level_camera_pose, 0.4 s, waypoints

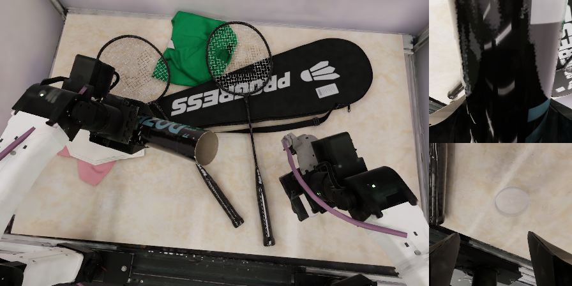R 220 659 39, -11 98 14, 89 4 45, 78. L -166 617 194, 21 96 17, 27 -23 93, 62. Camera 776, -1 97 26, 100 1 0
R555665260489598514589504545078 L459654299521596517527477593062

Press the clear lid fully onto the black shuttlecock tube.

R561671256494600503578502562078 L460653302521595522530472591020
